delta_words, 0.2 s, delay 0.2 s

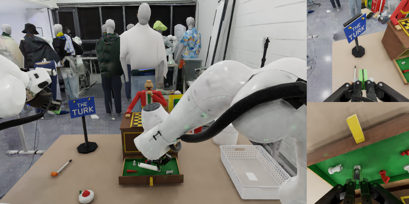R 20 583 763, 9 97 24, -94 0 33, 9. L -399 292 745, 13 69 71, 98 0 -18, 0. Camera 623, 0 33 94, 100 1 0

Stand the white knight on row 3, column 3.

R left 2 up 26 near 6 close 9 L close 1
